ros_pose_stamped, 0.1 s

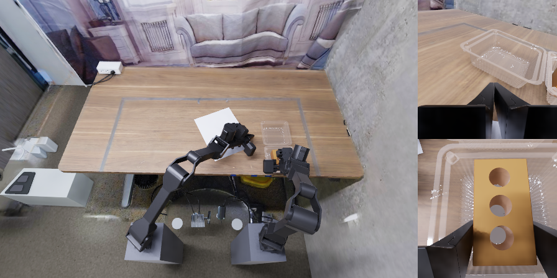R 335 -346 32, 55 1 -83, 3 -100 0, 48. L 476 -227 53, 43 -84 -32, -86 -49 13, 0. Camera -97 -13 977, 51 0 -86, 1 -100 0
right_pose: {position: {x: 0.3354, y: -0.3457, z: 0.0316}, orientation: {x: -0.957, y: -0.013, z: -0.289, w: 0.004}}
right_gripper: {position: 0.0484}
left_pose: {position: {x: 0.4757, y: -0.2266, z: 0.0530}, orientation: {x: 0.720, y: -0.374, z: 0.477, w: 0.339}}
left_gripper: {position: 0.0000}

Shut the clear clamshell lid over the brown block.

right_pose: {position: {x: 0.3355, y: -0.3459, z: 0.0316}, orientation: {x: -0.957, y: -0.013, z: -0.290, w: 0.004}}
right_gripper: {position: 0.0047}
left_pose: {position: {x: 0.4781, y: -0.2305, z: 0.0508}, orientation: {x: 0.720, y: -0.373, z: 0.477, w: 0.339}}
